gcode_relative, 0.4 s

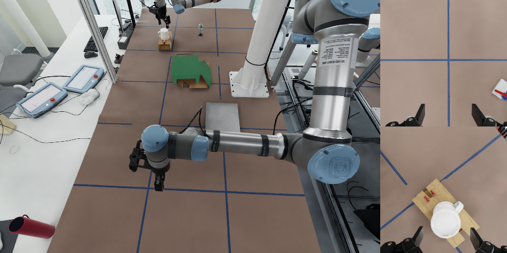R 659 -508 164, 0 0 -100, 76 -65 0, 88. L 506 812 233, 4 -1 -100, -3 -100 1, 88. Camera 378 1109 1013, 2 -58 -82, -100 -4 -1

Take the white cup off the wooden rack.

T1 G91 G1 X0.1 Y0.5 Z-33.3 A0.0 B-0.1 C-3.6 S87.8
